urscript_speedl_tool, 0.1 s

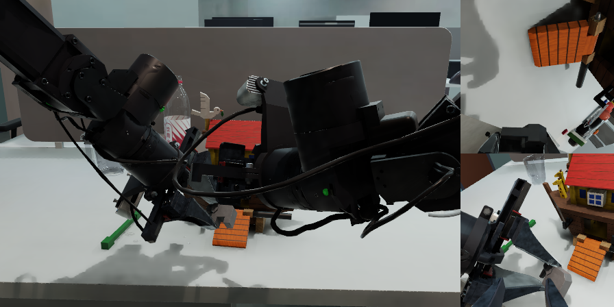R 2 154 460, -51 26 82, 85 25 46, 29. L -25 223 518, 59 73 34, 26 -57 78, 31. Camera 306, 0 26 96, 100 0 0

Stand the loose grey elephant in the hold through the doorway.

speedl(in_tool([-0.003, -0.015, 0.043, 0.02, -0.01, -0.03]), a=5) # right
rq_move(167) # right
speedl(in_tool([0.019, 0.039, -0.077, -0.66, -0.63, 0.95]), a=5) # left
rq_move(255) # left
